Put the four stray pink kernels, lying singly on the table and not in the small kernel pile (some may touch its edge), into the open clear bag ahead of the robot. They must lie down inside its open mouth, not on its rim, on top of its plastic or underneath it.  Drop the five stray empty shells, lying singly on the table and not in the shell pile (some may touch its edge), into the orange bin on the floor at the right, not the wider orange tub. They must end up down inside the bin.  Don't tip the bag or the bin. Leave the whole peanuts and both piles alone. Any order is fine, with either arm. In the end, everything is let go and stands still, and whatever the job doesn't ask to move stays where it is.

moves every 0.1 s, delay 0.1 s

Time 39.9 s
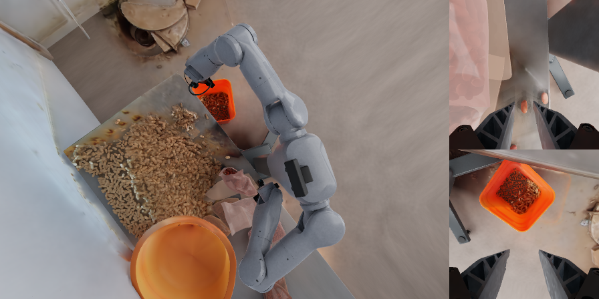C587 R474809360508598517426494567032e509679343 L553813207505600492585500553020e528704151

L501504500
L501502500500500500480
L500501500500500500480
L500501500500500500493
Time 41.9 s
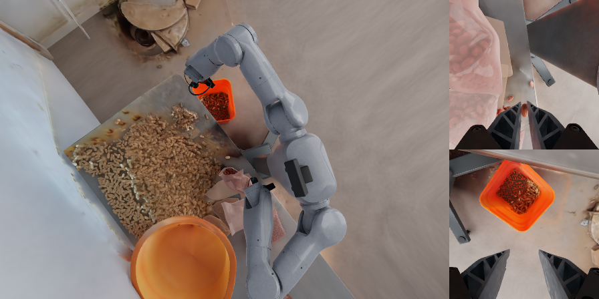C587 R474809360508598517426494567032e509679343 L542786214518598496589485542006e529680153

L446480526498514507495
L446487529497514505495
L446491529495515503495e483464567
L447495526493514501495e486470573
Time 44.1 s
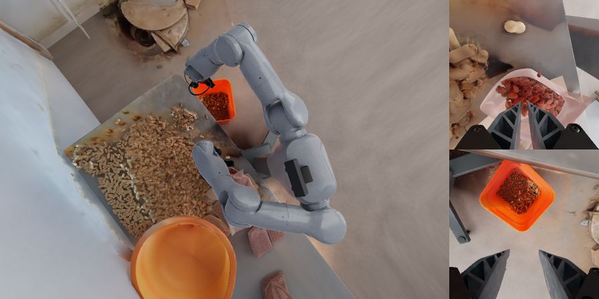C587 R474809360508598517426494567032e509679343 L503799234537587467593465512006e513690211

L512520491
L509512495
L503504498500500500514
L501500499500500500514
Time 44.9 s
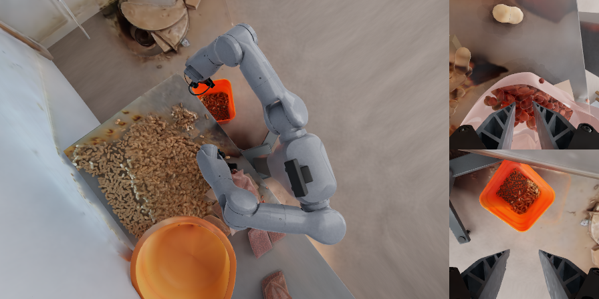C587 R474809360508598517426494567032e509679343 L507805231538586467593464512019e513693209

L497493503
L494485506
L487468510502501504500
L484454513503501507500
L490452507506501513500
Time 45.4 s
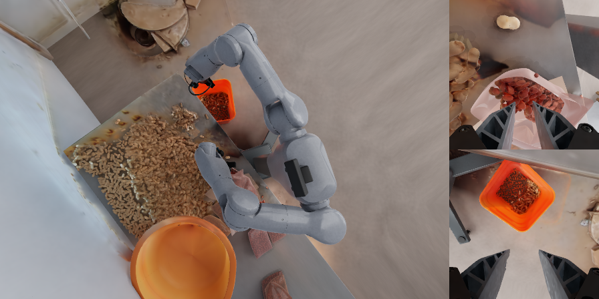C587 R474809360508598517426494567032e509679343 L503793235534588468594468511019e514685206

L498458499508501518500
L516468491510499515500
L527477486511497512500e517463449
L543487478511492507500e519474443
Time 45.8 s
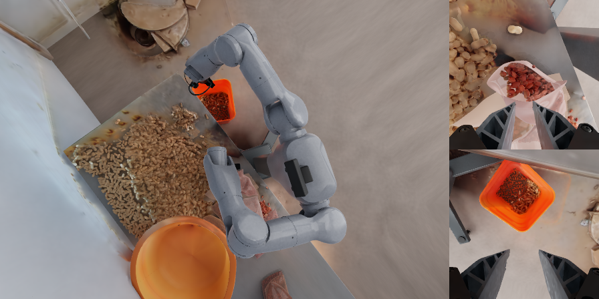C587 R474809360508598517426494567032e509679343 L507781233513597481599489511019e518670189

L553493475513489503500
L558501474512488497500
L560505474511487493500e525490456
L559512474509487492500e522496464
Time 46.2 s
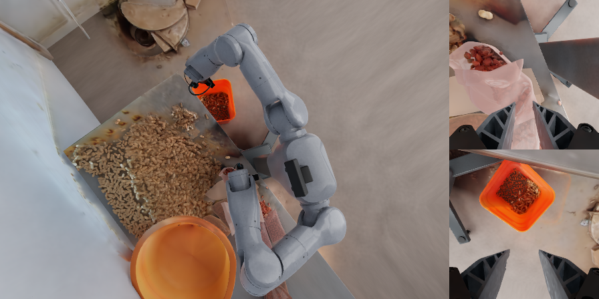C587 R474809360508598517426494567032e509679343 L530781224516599502595484526019e526665167

L557516472507487491500
L555527476505488489500
L552536479502489489500
L539544485500492497500
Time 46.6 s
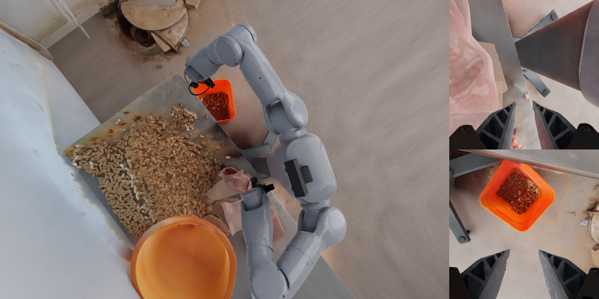C587 R474809360508598517426494567032e509679343 L548789215525596512588472538019e531669156

L528547490499494505500
L519534495498497506500
L513521498499499505500
L505510501500500503500e499516497
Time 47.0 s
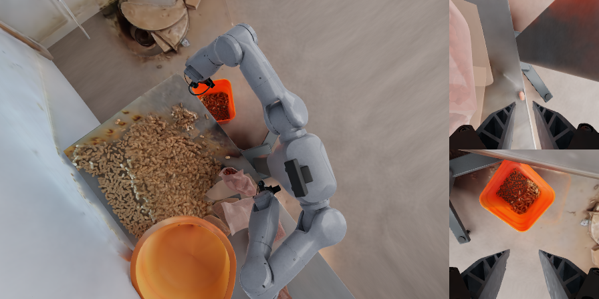C587 R474809360508598517426494567032e509679343 L556806212515598512587481545019e527684154

L506503500
hold
hold
hold
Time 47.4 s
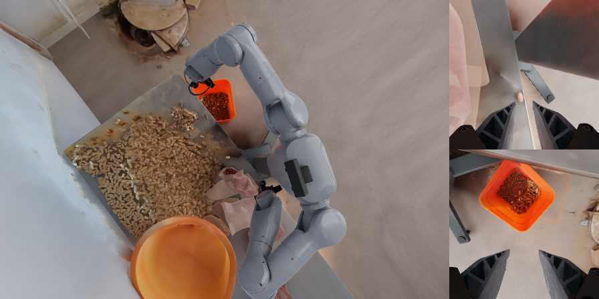C587 R474809360508598517426494567032e509679343 L557807211516598512587480545019e526687153

L500504501500500502500
L500509501500500505500
L502512501499500506500
L504514501499500506500
L504512502500500505500
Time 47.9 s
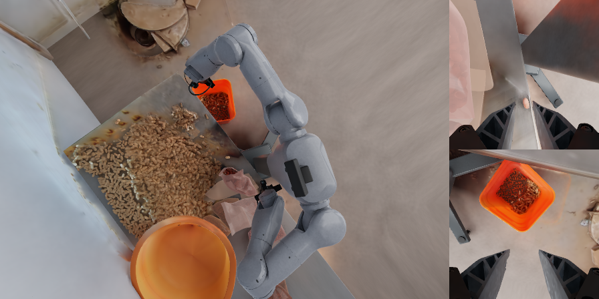C587 R474809360508598517426494567032e509679343 L556810212507599511588488545019e525692154

L504509501499500503500
L503506500
L502505500500500501500
L500503499500500501481
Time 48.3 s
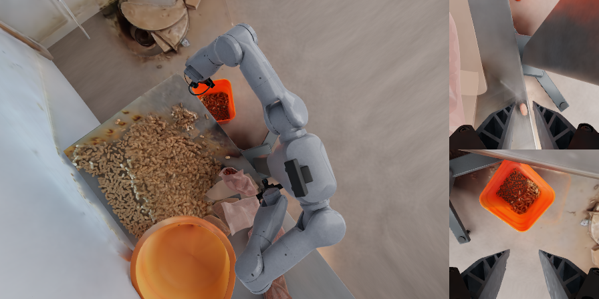C587 R474809360508598517426494567032e509679343 L557814213502599511589493545019e524697155

L501501499500500500481
L500501499500500500494
L500501499500500500494
L500501499500500500494
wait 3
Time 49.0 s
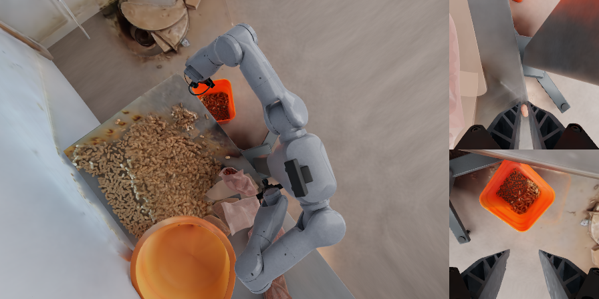C587 R474809360508598517426494567032e509679343 L557814212502599511589493545007e524697155

hold
L501494499500500497494
L501487499500500493494
L495469501501501488494
L490455503502502484494
L475449507502504489494
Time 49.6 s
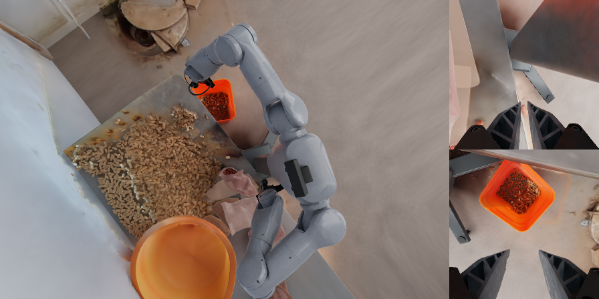C587 R474809360508598517426494567032e509679343 L560805213520597512587477544007e526687154

L465449509501506495494
L454457515499508504494e509461511
L444465519498509512494e502467521
L442475523495512512494
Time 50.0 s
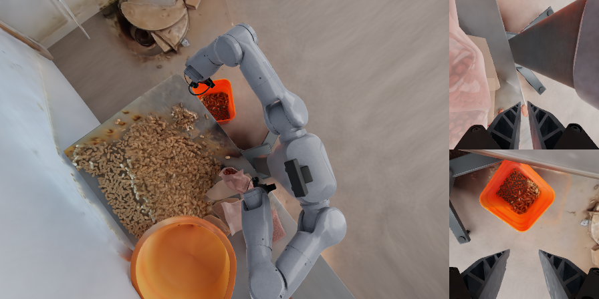C587 R474809360508598517426494567032e509679343 L546786217526596510589473536007e530669157

L440482522492514510494
L439489525490514508494
L438493526489514507494e483489565
L442501526488513502494e483497572
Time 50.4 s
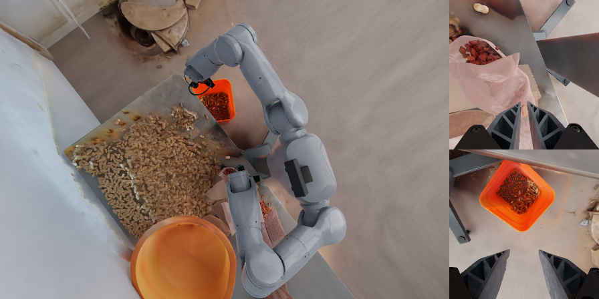C587 R474809360508598517426494567032e509679343 L523780226515599494597487520007e525663175

L443506522486511498494
L456516518488506491494
L468524515489503486494e488538566
L484539504491501485494e489550553
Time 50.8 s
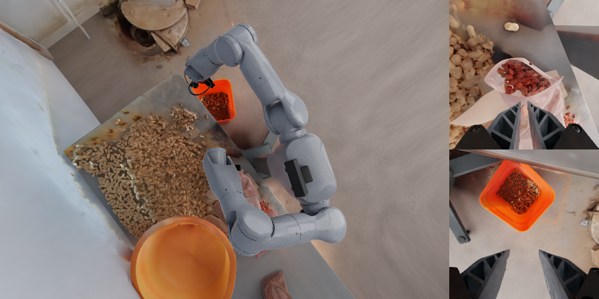C587 R474809360508598517426494567032e509679343 L503784234525593474597476509007e517672202

L494550497492500487494
L505546492495499491494
L512539494498499496494
L509524494
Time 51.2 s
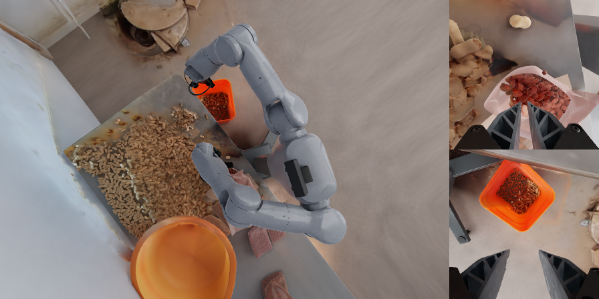C587 R474809360508598517426494567032e509679343 L502802232536587467593466512007e514689212

L507514496e497515490
L502505498500500500514e497509490
L502500502501499498514
L500499501501500499510
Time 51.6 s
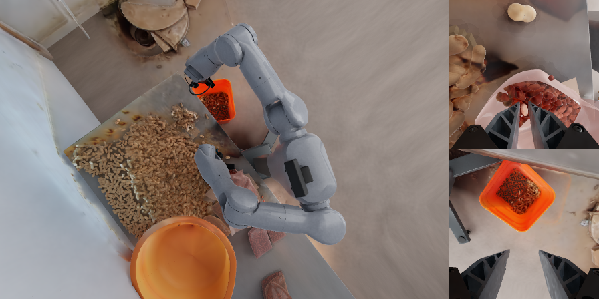C587 R474809360508598517426494567032e509679343 L504805231537587466593465512014e513694210

hold
hold
hold
hold
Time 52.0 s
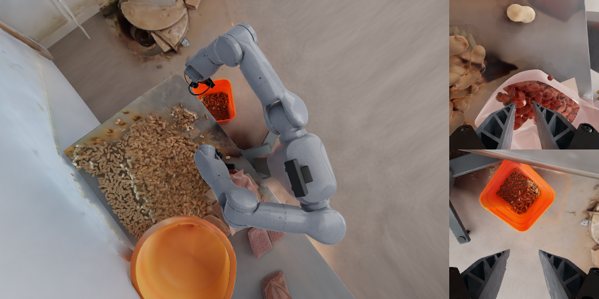C587 R474809360508598517426494567032e509679343 L504805231537587467593465511019e513693210

L498493503
L495486506
L489468510501500504500
L486454513502500507500
L493453507505501512500
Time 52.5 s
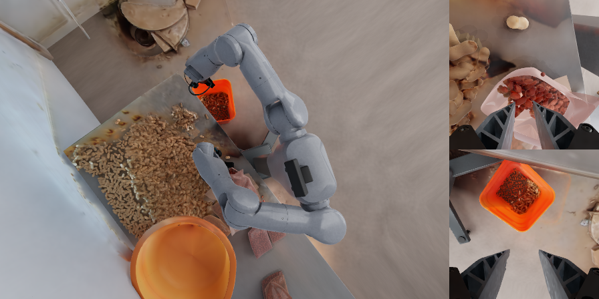C587 R474809360508598517426494567032e509679343 L502796234535588468594467511019e513687208

L502459500508501517500
L522467488512503514500
L534475480514506511500e518464432
L545486470514509505500e524469437
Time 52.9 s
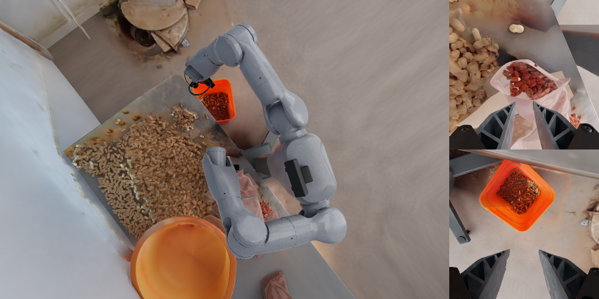C587 R474809360508598517426494567032e509679343 L505782233514597479599487505019e517671190

L549494464514511501500
L551501460513511497500
L552505460513511495500e534484452
L552512461512511494500e532490459
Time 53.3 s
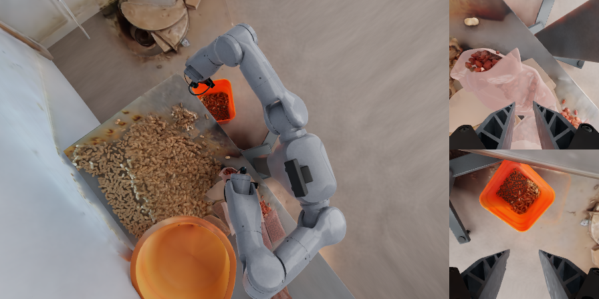C587 R474809360508598517426494567032e509679343 L524780220511599499598489485019e528663167

L550516460510511494500
L548527464508509494500
L545536467506508495500
L536544476502506501500
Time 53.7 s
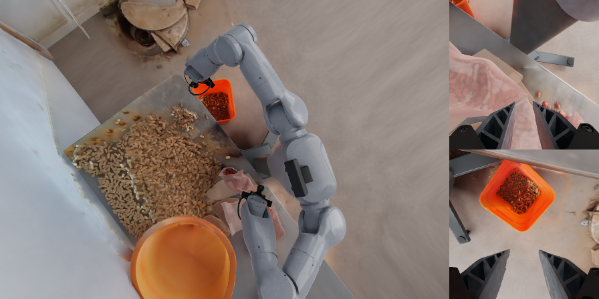C587 R474809360508598517426494567032e509679343 L542789205518598511593487467019e536664154

L526546483499503506500
L518534492498502506500
L512522496498500504500
L506511500
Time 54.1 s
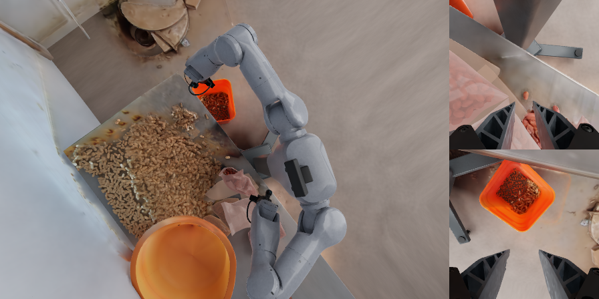C587 R474809360508598517426494567032e509679343 L549805200508599509593496463019e532676151

L505504499
hold
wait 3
L500505499499501502500
L500509500499502504500
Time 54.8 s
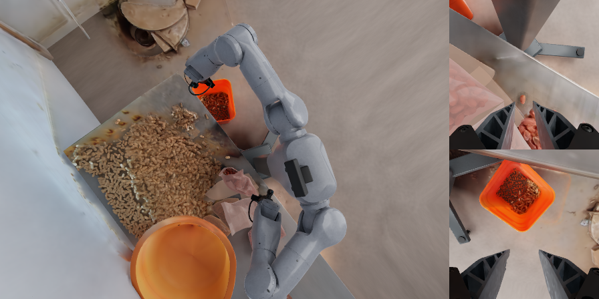C587 R474809360508598517426494567032e509679343 L550807199507599509593497462019e530680151

L503513501500502503500
L503515501
L503512500499501500500
L502509501
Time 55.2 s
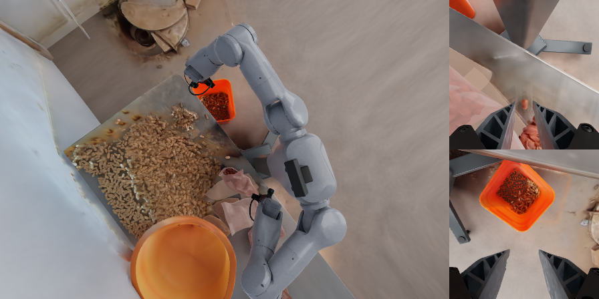C587 R474809360508598517426494567032e509679343 L550812199504600508592500460019e528685151

L501506502
L500504501
L499502501500500501481
L499501501500500501481
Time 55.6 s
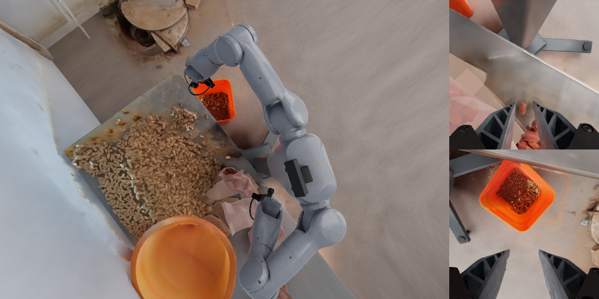C587 R474809360508598517426494567032e509679343 L551814200504600507592500460013e527688152

L500500501501500500493
L500500501501500500495
L500500501500500500495
L500500500500499500495
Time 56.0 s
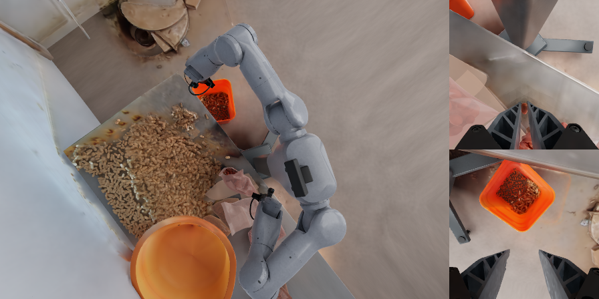C587 R474809360508598517426494567032e509679343 L551814200503600508592500460006e527688152

hold
hold
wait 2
L500493500500500497495
L500486500501500495495
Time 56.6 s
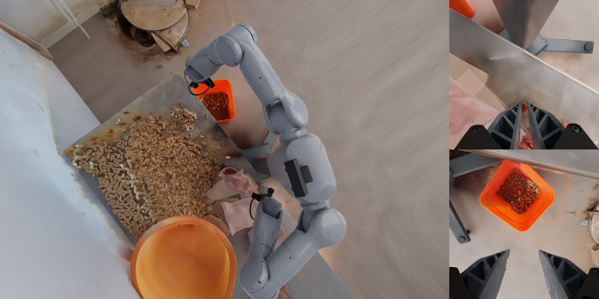C587 R474809360508598517426494567032e509679343 L551814200505600508592499461006e528686152

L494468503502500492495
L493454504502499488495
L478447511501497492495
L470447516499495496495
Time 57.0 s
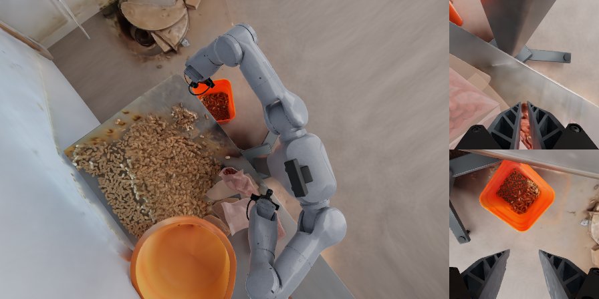C587 R474809360508598517426494567032e509679343 L551800201520597510591485462006e532672153

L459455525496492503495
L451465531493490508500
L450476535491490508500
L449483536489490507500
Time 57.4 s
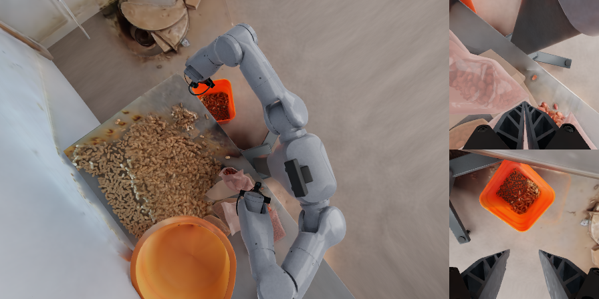C587 R474809360508598517426494567032e509679343 L536783211517598505596484478000e535661157

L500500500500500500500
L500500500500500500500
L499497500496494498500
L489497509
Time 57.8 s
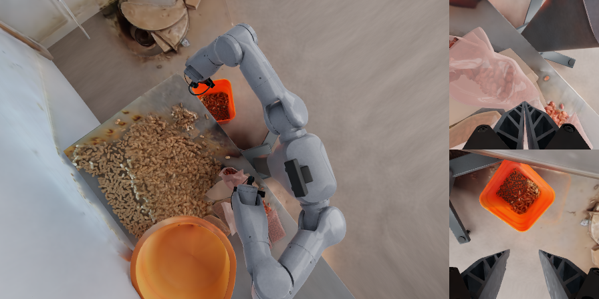C587 R474809360508598517426494567032e509679343 L529781214515599500598485485000e532661162

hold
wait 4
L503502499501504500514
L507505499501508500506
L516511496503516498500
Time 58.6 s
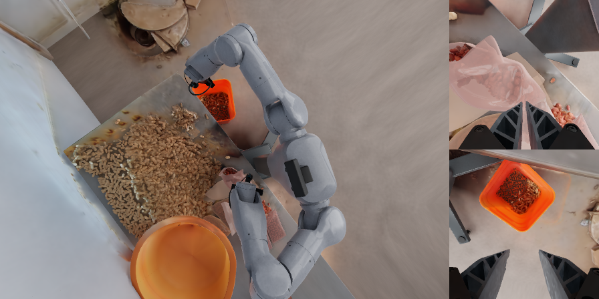C587 R474809360508598517426494567032e509679343 L528781216513599500597487481006e530661164

L523515494505523497500
L529521491505527497508
L532524491506531498508
L534528492506531499510
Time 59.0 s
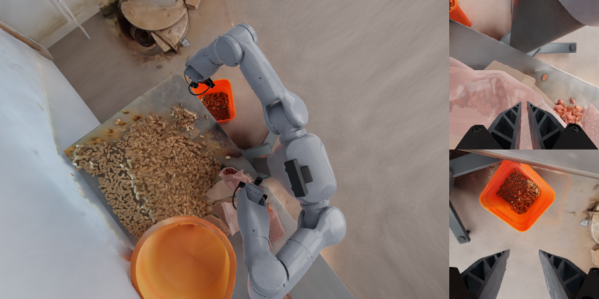C587 R474809360508598517426494567032e509679343 L538790214515599503581489442010e527663167

L534529492506529500506
L530531493504525503506
L526532493503520505500
L519525496501511504500
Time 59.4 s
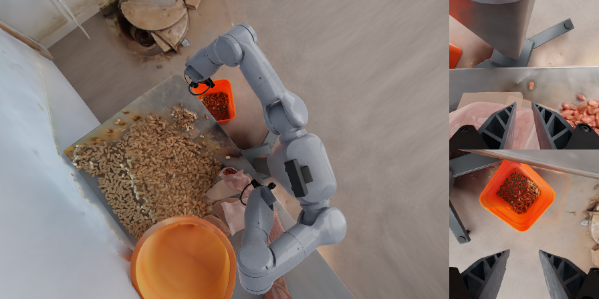C587 R474809360508598517426494567032e509679343 L546800212511599505557498418018e521669173

L512517496499504503500
L506509499
L504503499
hold
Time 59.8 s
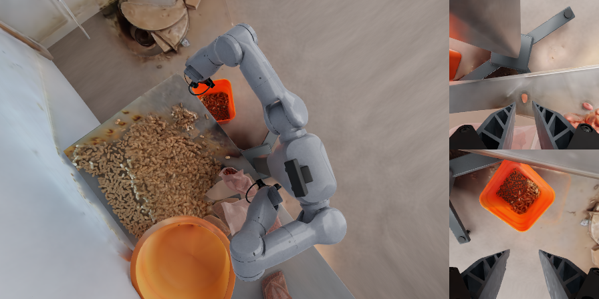C587 R474809360508598517426494567032e509679343 L550806211507600504551500414018e517677177

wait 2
L500505499500497500500
L501509499500495500500
L502512500500495499500
L502514500500495499500
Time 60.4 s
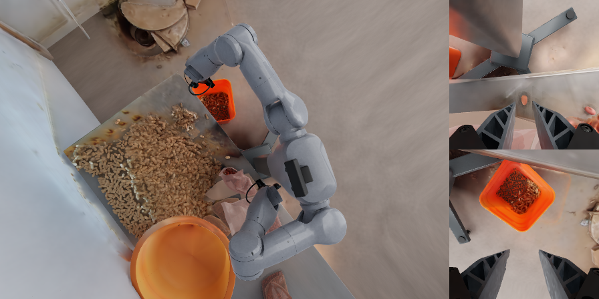C587 R474809360508598517426494567032e509679343 L550809211507600505554500416018e516680176

L501512500500497500500
L502510500
L501506500
L501504500
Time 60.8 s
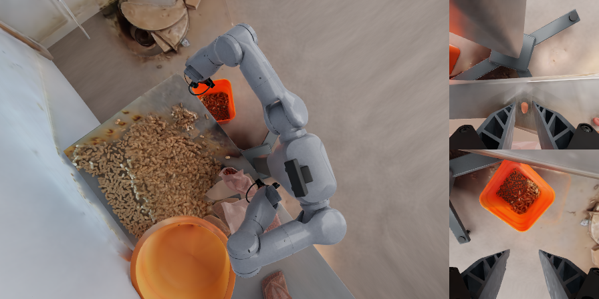C587 R474809360508598517426494567032e509679343 L551813211507600505557500418018e515685176

L501502500500500500482
L501501500500500500482
L500501499500500500494
L500500499500500500495
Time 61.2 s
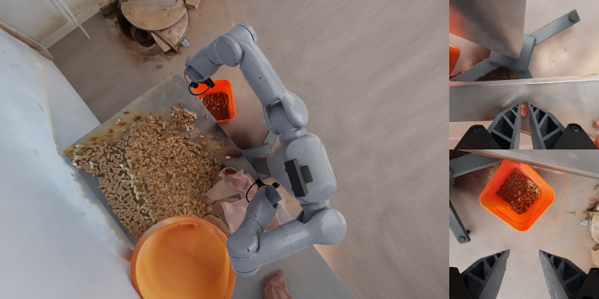C587 R474809360508598517426494567032e509679343 L551814211507600505557500418007e515685176

L500500499500500500495
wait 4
L500493500500499498495
L500485500500499496495
L495466502501498492495
L492451504501496490495
L476445509499490496495
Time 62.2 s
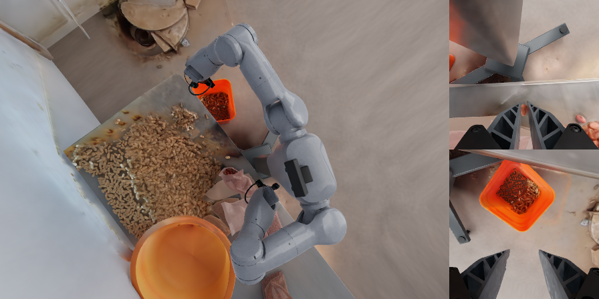C587 R474809360508598517426494567032e509679343 L552805211518598505559493419007e519675173

L468446514498485500495
L459457520496480505495
L453467522493476508495
L451477524491475507495
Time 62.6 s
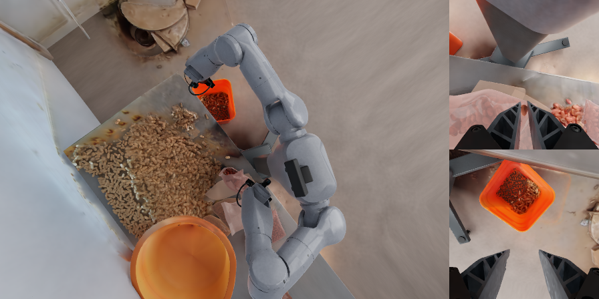C587 R474809360508598517426494567032e509679343 L540786216517598503578488438007e528659170

L450484525490475506495
L451491526489475506495
L452494526488474505495
L455501527486475502495e483508555
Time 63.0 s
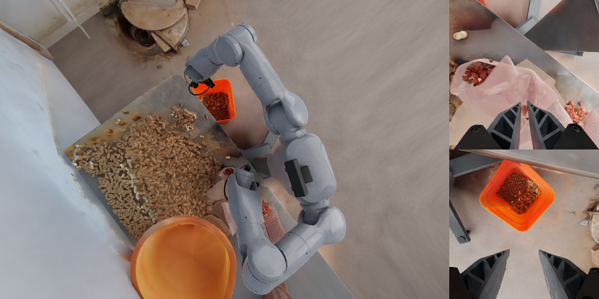C587 R474809360508598517426494567032e509679343 L518779226510599489597488481007e524661182

L456506528485477500495e485511567
L467515521485485495495
L480523518488491488495
L495539508490496485495
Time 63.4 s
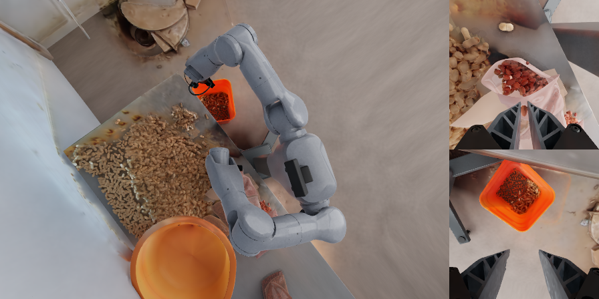C587 R474809360508598517426494567032e509679343 L506783234521595475598480507007e518668201

L504551501492499486495
L512547494495500490495
L514539494498499495495
L510524494
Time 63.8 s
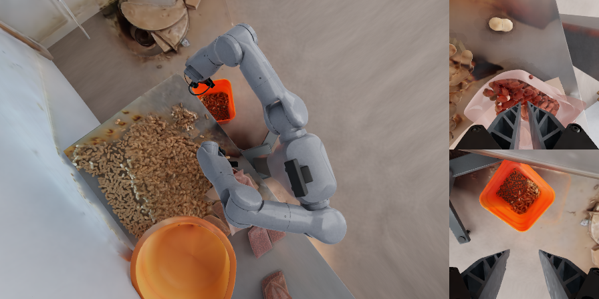C587 R474809360508598517426494567032e509679343 L507800234536587467593466511007e514686213

L507514496
L503505498500500500514e497507491
L501500499500500500514e498504491
L502498503501499499510
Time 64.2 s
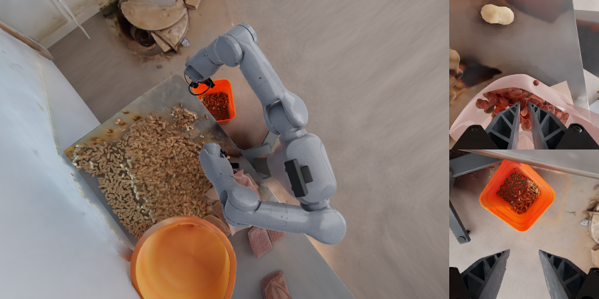C587 R474809360508598517426494567032e509679343 L509805232536587466593466512014e513692211

L501499502
hold
hold
hold
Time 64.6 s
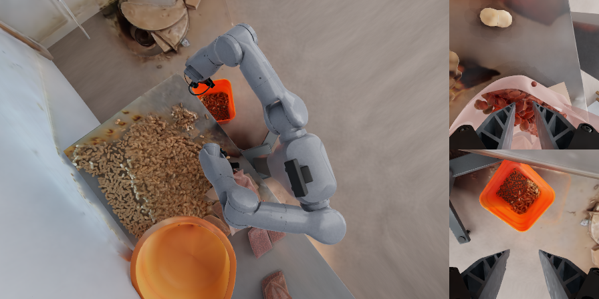C587 R474809360508598517426494567032e509679343 L509805232537587466593465512019e513691210

L498493503
L495486505
L487468509502501504500
L482454512503501506500
L486453506506500512500
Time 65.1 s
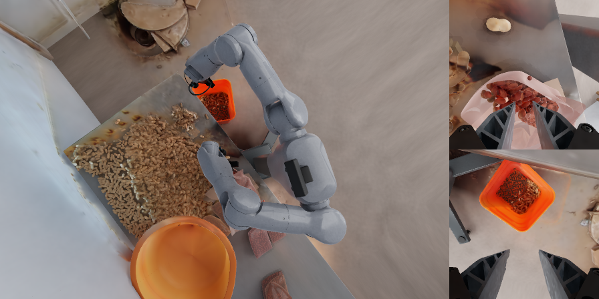C587 R474809360508598517426494567032e509679343 L507796235535588467594467511019e514685209

L493458498508501517500
L512467485511500514500
L525477476514498511500e518465431
L539487466516496505500e526469429
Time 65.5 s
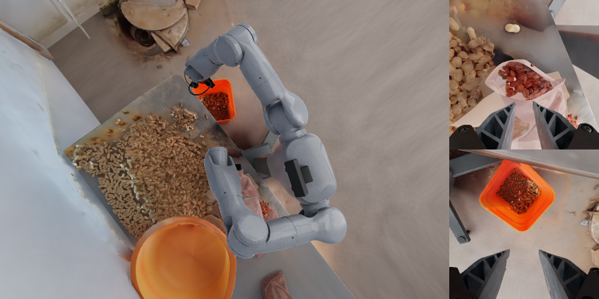C587 R474809360508598517426494567032e509679343 L506782233516597480599486508019e518670191

L546492460516496501500
L551498457516495496500
L552501459516494493500e544491436
L552505460515493493500e549496442
